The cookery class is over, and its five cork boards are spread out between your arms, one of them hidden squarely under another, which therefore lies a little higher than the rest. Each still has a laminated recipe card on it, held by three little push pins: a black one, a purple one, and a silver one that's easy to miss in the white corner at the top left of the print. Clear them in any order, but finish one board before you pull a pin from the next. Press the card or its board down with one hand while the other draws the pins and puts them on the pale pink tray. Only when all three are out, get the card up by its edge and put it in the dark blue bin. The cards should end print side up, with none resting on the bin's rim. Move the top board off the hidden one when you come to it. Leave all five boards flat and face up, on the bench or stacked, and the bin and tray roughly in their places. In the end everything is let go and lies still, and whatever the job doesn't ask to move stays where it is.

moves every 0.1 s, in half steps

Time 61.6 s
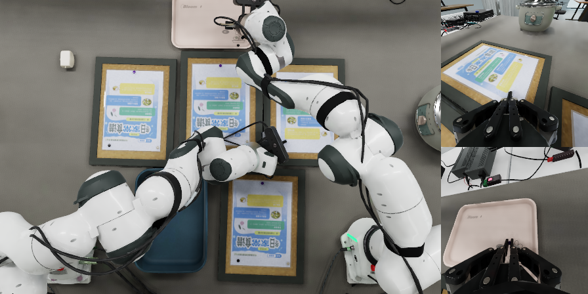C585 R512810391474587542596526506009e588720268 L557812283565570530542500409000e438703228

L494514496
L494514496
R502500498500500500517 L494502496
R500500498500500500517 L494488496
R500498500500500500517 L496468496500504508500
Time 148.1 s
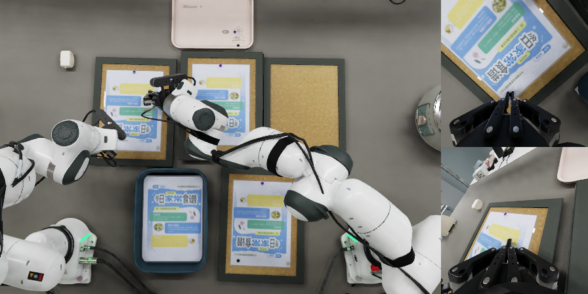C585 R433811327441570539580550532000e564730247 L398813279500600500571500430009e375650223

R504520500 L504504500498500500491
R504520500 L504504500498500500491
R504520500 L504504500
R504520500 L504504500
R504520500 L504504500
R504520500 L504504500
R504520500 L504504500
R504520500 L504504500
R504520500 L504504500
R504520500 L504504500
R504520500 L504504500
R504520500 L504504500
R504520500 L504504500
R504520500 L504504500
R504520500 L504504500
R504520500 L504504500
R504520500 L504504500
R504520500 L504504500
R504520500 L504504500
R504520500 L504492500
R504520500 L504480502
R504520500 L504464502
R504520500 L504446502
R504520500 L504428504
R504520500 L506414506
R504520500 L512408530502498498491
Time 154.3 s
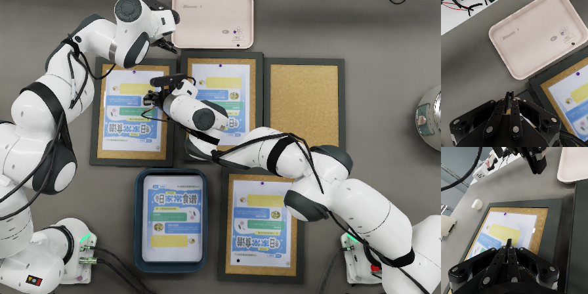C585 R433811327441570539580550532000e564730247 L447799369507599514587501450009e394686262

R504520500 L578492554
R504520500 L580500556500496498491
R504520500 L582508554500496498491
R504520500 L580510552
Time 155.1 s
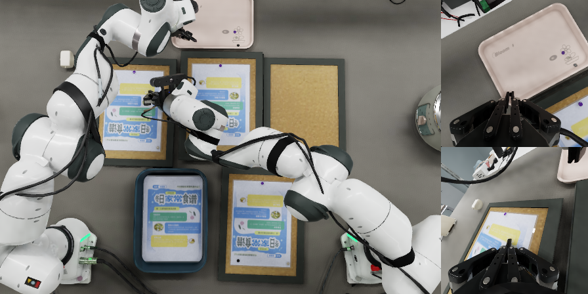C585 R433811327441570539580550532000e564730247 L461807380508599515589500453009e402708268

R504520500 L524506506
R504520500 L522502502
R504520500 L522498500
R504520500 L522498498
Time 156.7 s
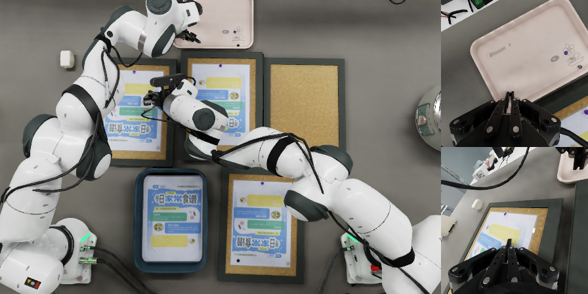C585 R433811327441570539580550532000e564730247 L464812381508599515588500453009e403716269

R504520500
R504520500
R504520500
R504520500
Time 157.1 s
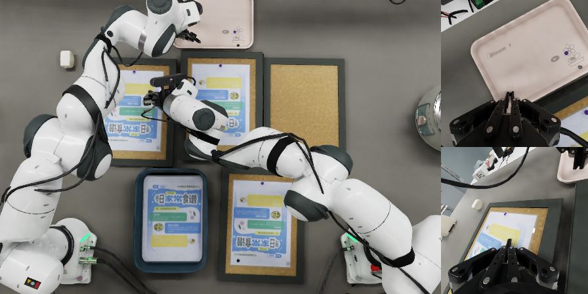C585 R433811327441570539580550532000e564730247 L464812381507599515588501453009e403716269

R504520500
R504520500
R504520500
R504520500
R504520500
R504520500
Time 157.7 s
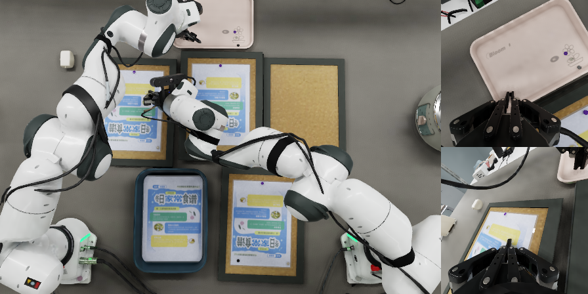C585 R433811327441570539580550532000e564730247 L464812381508599515589500454009e403716269

R504520500
R504520500 L498498498500500500517
R504520500 L498498498500500500517
R504520500 L498498498500500500517
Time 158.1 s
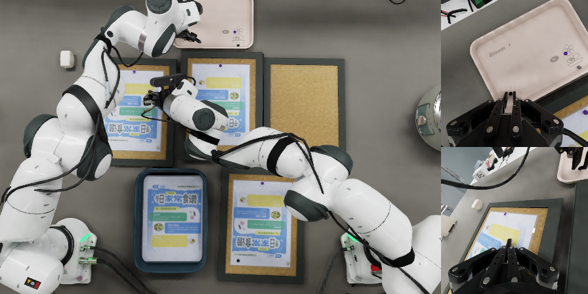C585 R433811327441570539580550532000e564730247 L464812381508599515589500454022e403716269

R504520500 L498500498500500500509
R504520500
R504520500
R504520500
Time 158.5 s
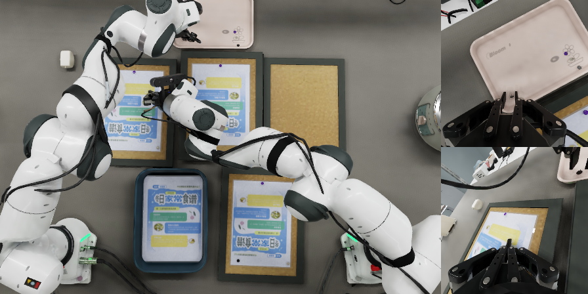C585 R433811327441570539580550532000e564730247 L464812381508599515589500454026e403716269

R504520500
R504520500
R504520500
R504520500
R504520500
R504520500 L500496500
R504520500 L500484502
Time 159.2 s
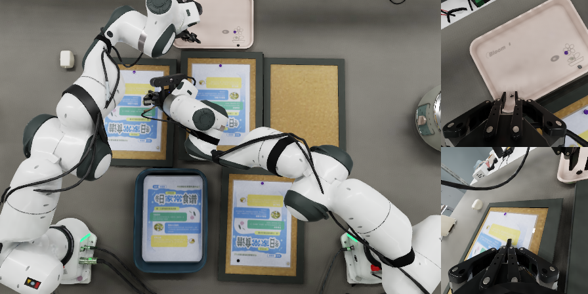C585 R433811327441570539580550532000e564730247 L464812380508599514589500454026e403715269

R504520500 L500472502
R504520500 L496450498
R504520500 L492434492
R504520500 L466426468496494500500
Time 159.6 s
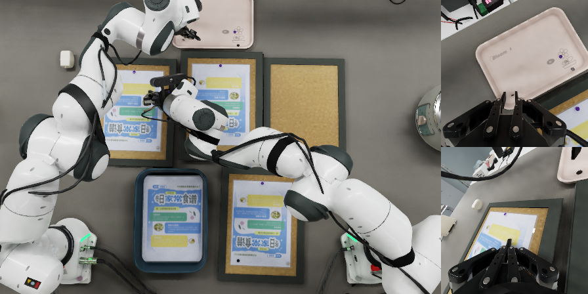C585 R433811327441570539580550532000e564730247 L464806381509598516589500454026e402710268

R504520500 L440424446494488500500
R504520500 L422444428494484502500
R504520500 L412464418494482502500
R504520500 L412480412494482502500
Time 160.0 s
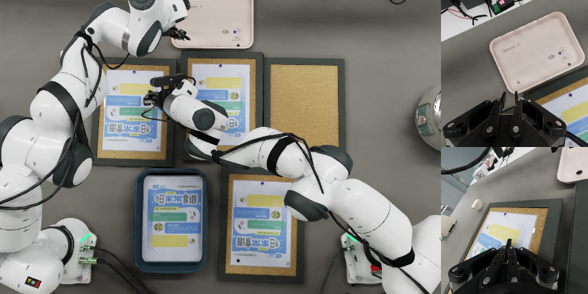C585 R433811327441570539580550532000e564730247 L456798376508599515591499459026e399695265

R502520500 L436492428494488500500
R504520500 L440496430496488500500
R502520500 L442496434496488500500
R504520500 L438496434498486500500
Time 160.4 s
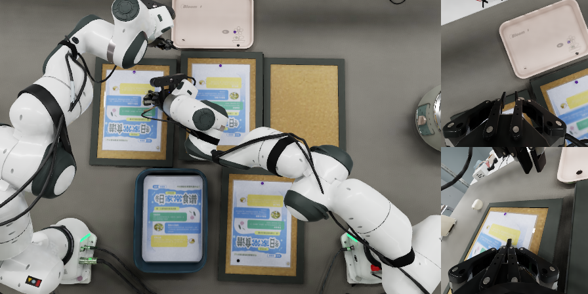C585 R433811327441570539580550532000e564730247 L443797365506599512594498466026e394681259

R504520500 L452494448498490500500
R504520500 L450492446498490500500
R504520500 L448490444498488498500
R504520500 L442492440500486498500
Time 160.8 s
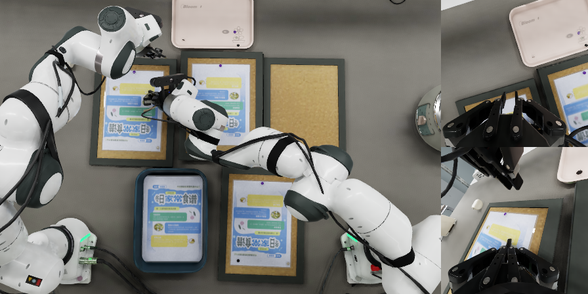C585 R433811327441570539580550532000e564730247 L434797356505599510596498472026e390674254

R504520500 L456492454500490498500
R504520500 L454490452500490500500
R502520500 L452488450500488500500
R502520500 L446488446500488500500
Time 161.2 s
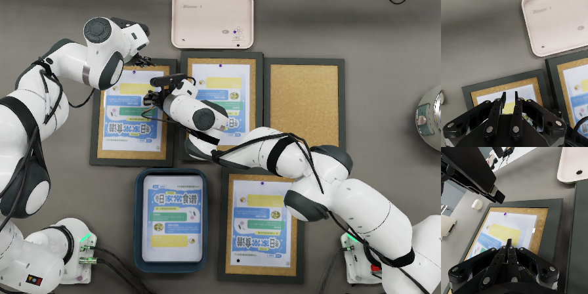C585 R433811327441570539580550532000e564730247 L425797348505599510597498477026e386668249

R504520500 L460490458500490498500
R504520500 L456488456500490498500
R504520500 L452488454500490498500
R504520500 L444488448500488498500
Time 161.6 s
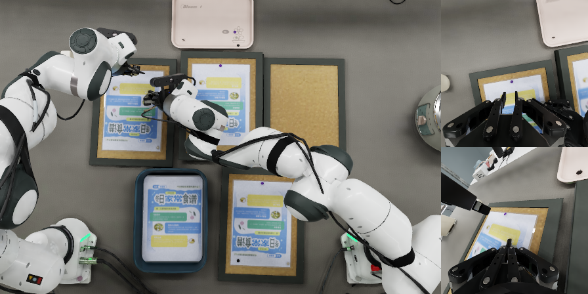C585 R433811327441570539580550532000e564730247 L416798340504600508599497483026e383663244

R504520500 L458488462500490500500
R502520500 L458486458500490500500
R504520500 L458484456500488500500
R502520500 L452486448502486498500
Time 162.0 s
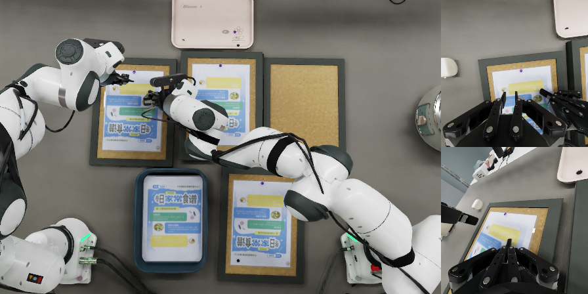C585 R433811327441570539580550532000e564730247 L407798332503600507599497489026e380659239

R502520500 L464486462502490498500
R504520500 L470484452502486498500
R502520500 L476482444500482500500
R504520500 L478482434500476500500
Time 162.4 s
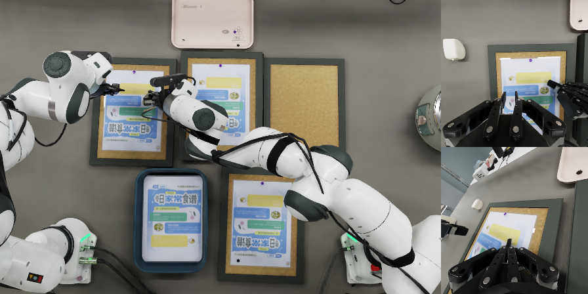C585 R433811327441570539580550532000e564730247 L400798322503600505600497498026e377655233

R502520500 L486482452502482500500
R502520500 L504482448502478500500
R504520500 L522480442502474500500
R504520500 L534482438500472500500
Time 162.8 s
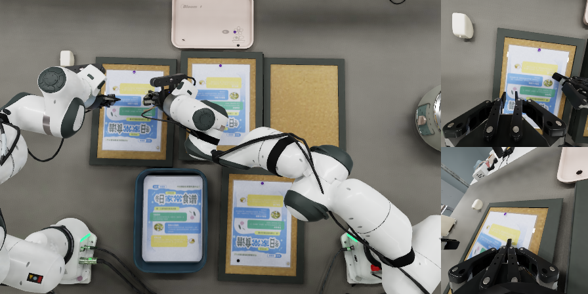C585 R433811327441570539580550532000e564730247 L398798311503600503599497512026e375652227

R502520500 L552482438500472500500
R502520500 L566480442502470502500
R504520500 L576480446502470502500
R504520500 L586480452502472502500
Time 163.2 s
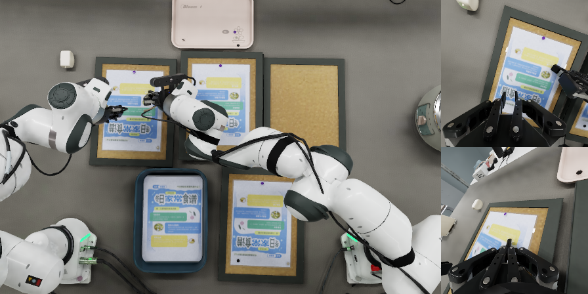C585 R433811327441570539580550532000e564730247 L406798299503600501595497530026e376650221

R502520500 L592482458504474502500
R502520500 L592482462504474502500
R502520500 L572482480504482502500
R502520500 L572484480504482502500
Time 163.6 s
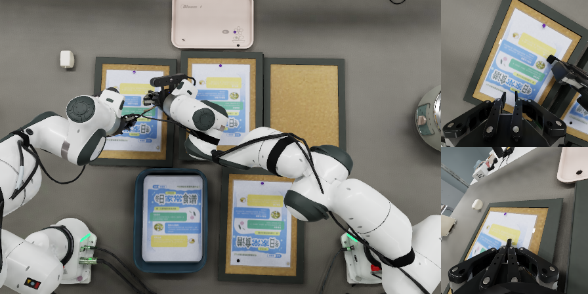C585 R433811327441570539580550532000e564730247 L416798291502600500590498543026e377649218

R502520500 L576486478504480504500
R502520500 L586488470502476504500
R502520500 L576486478504482502500
R502520500 L578492476502482502500
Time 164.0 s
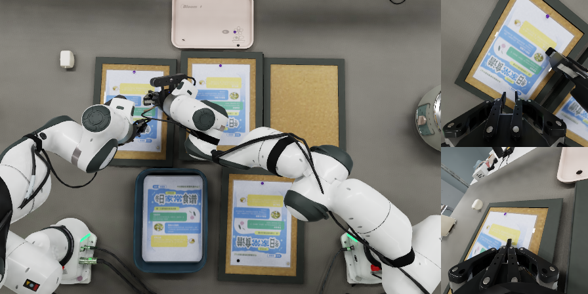C585 R433811327441570539580550532000e564730247 L426798285502600500583499555026e379649216

R502520500 L580496474502478502500
R502520500 L586502468502476504500
R502520500 L574502478502482502500
R502520500 L568520486502486502500
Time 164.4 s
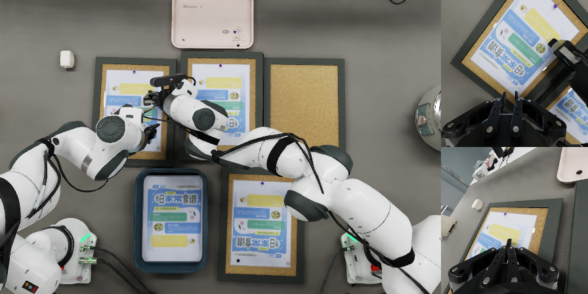C585 R433811327441570539580550532000e564730247 L434798278501600499575499566026e381649215

R502520500 L556534496500488502500
R502520500 L552544500502490502500
R502520500 L548538508502494502500
R502520500 L546536512
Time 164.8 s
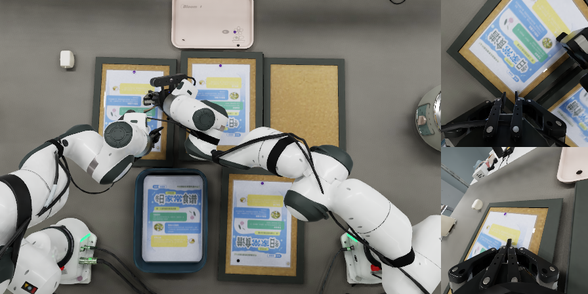C585 R433811327441570539580550532000e564730247 L437803275501600498570501571026e384650218

R502520500 L544532516
R502520500 L542530520504502502500
R502520500 L542528520
R502520500 L542520522
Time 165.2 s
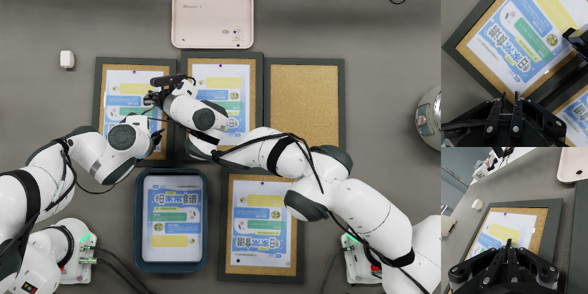C585 R433811327441570539580550532000e564730247 L437807274500600498569501572026e386651220

R502520500 L542520524
R502520500 L542520526
R502520500 L540522528
R502520500 L540524528
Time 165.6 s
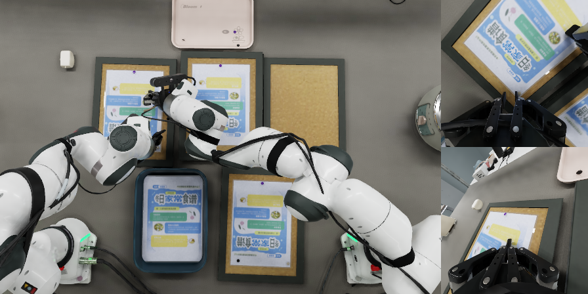C585 R433811327441570539580550532000e564730247 L437809274500600499569501572026e387652222

R502520500 L540520528
R502520500 L540514528
R502520500 L540510528
R502520500 L538506528
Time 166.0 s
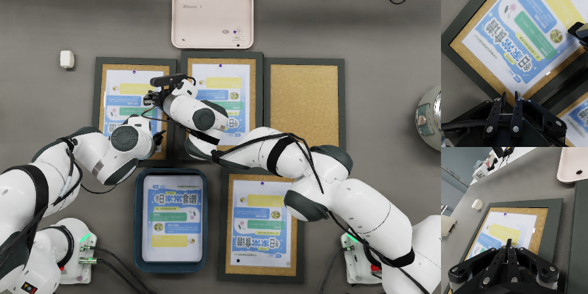C585 R433811327441570539580550532000e564730247 L437810273500600498569501572026e388653223

R502520500 L538506528
R502520500 L538506528
R502520500 L536506526
R502520500 L528504522
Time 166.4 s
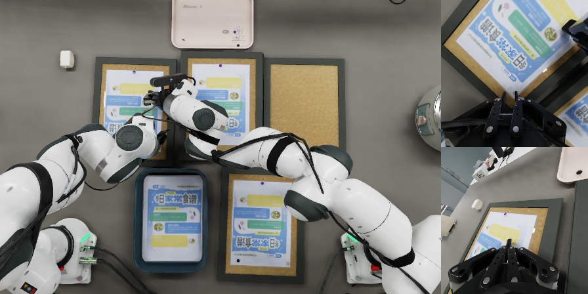C585 R433811327441570539580550532000e564730247 L441811275500600500570501571026e390654225

R502520500 L518502516
R502520500 L506498510
R502520500 L498496504
R502520500 L494494498
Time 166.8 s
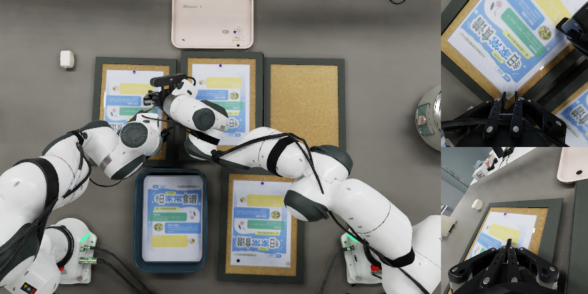C585 R433811327441570539580550532000e564730247 L443812277500600500570500571026e391655227

R502520500 L494492496
R502520500 L496492496
R502520500 L496492494
R502520500 L496492494
R502520500 L496492494
R502520500 L496492494
R502520500 L496492494
R502520500 L494494494
R502520500 L494496494
